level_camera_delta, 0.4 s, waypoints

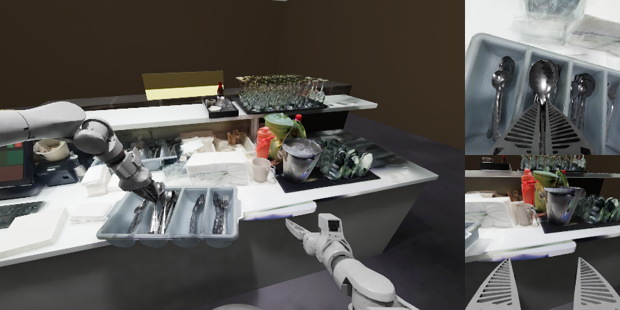R 265 558 478, 1 43 90, 100 0 -1, 119. L -306 516 559, 19 94 28, 96 -24 16, 7. Base. Camera 662, 0 50 87, 100 0 0

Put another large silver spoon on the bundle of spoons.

R500500500500500500499 L556482511494512504497 B500500500
